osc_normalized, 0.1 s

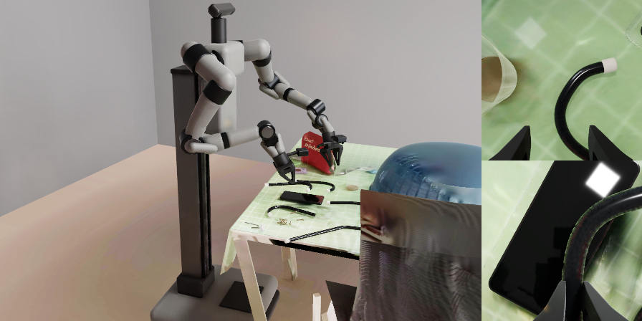R 337 -1 85, 40 22 -89, 48 -88 1, 10. L 470 192 108, 31 -38 -87, -79 -62 -1, 34. Base. Camera 741 -1722 813, -32 88 -34, 94 34 0

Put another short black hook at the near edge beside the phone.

[-0.040, 0.031, 0.000, -0.004, 0.003, 0.061, 1.00, 0.000, 0.000, 0.000, 0.000, 0.000, 0.000, 0.20, 0.000, 0.000, 0.000]
